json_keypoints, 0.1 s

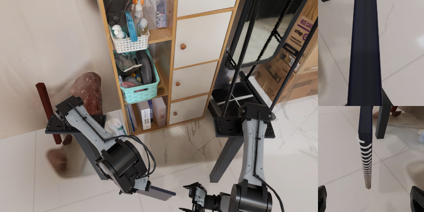R -173 -113 194, 23 90 -37, 97 -21 9, 88. L -136 74 214, -4 -57 -82, -97 22 -10, 12. Camera -440 -9 1206, 61 1 -80, 2 -100 0
{"right": {"points": [-200.6, -220.2, 238.8, -225.3, -101.0, 188.7, -119.9, -124.1, 198.9]}, "left": {"points": [-130.2, 142.7, 312.0, -151.1, 77.3, 212.3, -120.0, 70.4, 215.4]}}

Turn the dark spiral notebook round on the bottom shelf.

{"right": {"points": [-197.7, -219.7, 237.4, -222.4, -100.5, 186.7, -116.1, -123.7, 198.5]}, "left": {"points": [-130.0, 142.8, 311.9, -145.1, 76.1, 212.7, -125.7, 71.8, 214.7]}}
